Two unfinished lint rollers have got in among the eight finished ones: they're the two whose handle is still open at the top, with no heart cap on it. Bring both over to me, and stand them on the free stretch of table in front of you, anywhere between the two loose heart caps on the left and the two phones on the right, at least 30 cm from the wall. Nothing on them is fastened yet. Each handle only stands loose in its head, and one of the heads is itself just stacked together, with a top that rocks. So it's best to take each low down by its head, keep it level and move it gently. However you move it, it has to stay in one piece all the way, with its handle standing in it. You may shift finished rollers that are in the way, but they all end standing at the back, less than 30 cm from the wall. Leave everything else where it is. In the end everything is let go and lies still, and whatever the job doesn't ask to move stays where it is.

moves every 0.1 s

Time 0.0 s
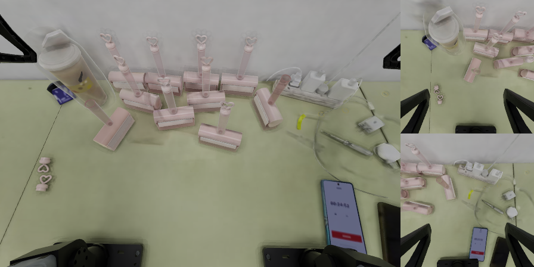C565 R572537292501588547600499499098 L432538296500589545600499502098

R499500509505499500500 L501501505505504500500
R498501517511498500500 L501501511509509501500
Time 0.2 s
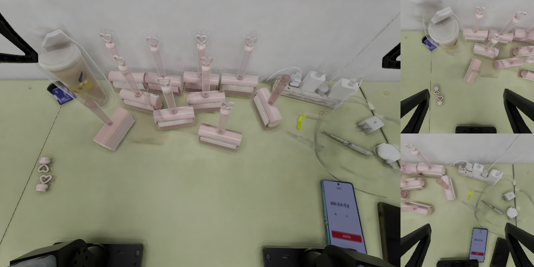C565 R572537293501588548600499499098 L432538296500589546600499502098

R494511522516496500494 L500509509514514501494
R490516524521494500494 L499512506519517501494
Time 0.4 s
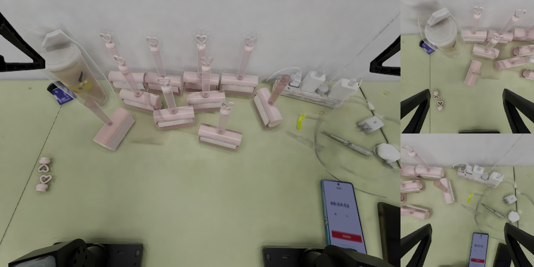C565 R572542295501586552600499499094 L432543297503587549600499496095

R485520524523492500493 L499518501520519501493
R482520526524491500500 L501519502521520501500
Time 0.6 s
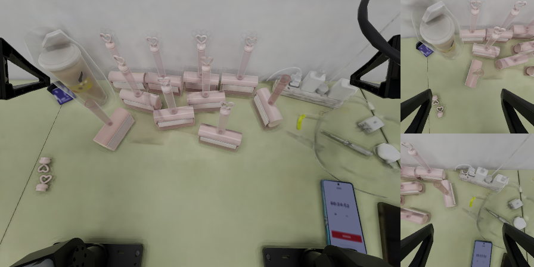C565 R570549296499582557600499502091 L430548295506584554599499490091

R485510525521492500500 L502511507519517502500
R486510524521492501500 L503514506519517501500
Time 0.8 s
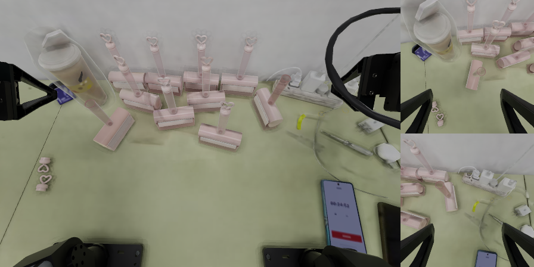C565 R568554298498579561600499505090 L430552294509581557599499485090

R485513523521492501500 L503516504520517501500
R484513518518493501500 L503515501518515500500
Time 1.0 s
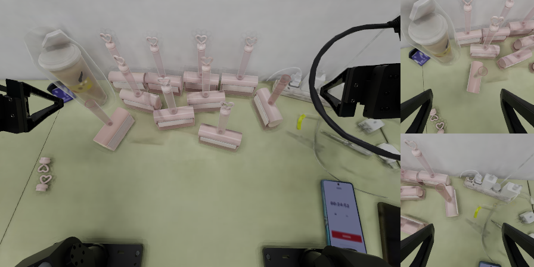C565 R566560300495574567600499508090 L429559293514577563598500479090

R483513516518492501492 L505517501519516500492
R484510517519493501492 L505518502521516500492
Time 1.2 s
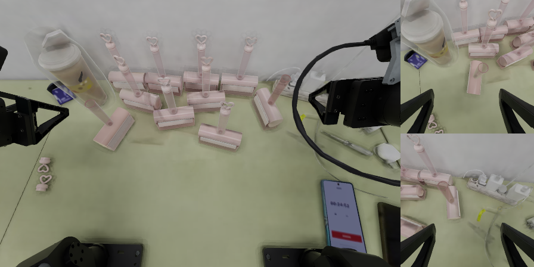C565 R564565301493570571599499511084 L429563292518572567596501474085

R485510515518493502500 L505519500519515500495
R485509513517493502500 L506520498518514500495
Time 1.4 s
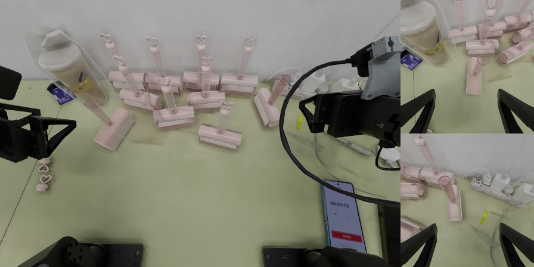C565 R563570301491568573599499513082 L429569291521570569596501471083

R486507513518494502500 L507518498518514500495
R485507511517494502500 L507522495518512499500
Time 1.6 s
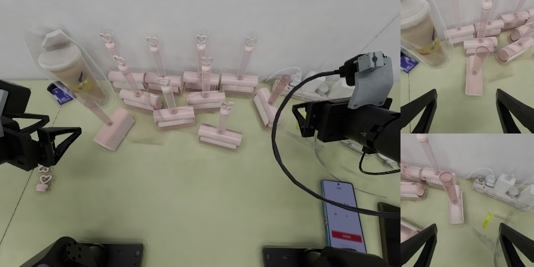C565 R561575302489563576599499515082 L429575289525564572594502466078

R484512509517494502493 L506524493515510498500
R485512508516494503493 L505521494514508498500
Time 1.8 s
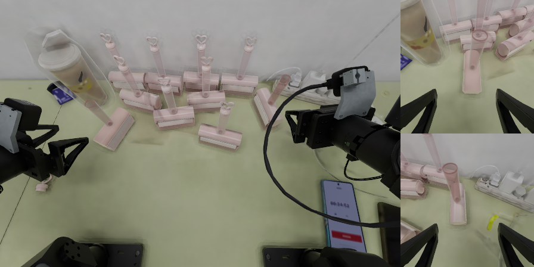C565 R559581301487560579598498518078 L430582287528561574593501464078

R488506507514495503500 L504511498512507499500
R490502509512497502500 L503508502509505498495
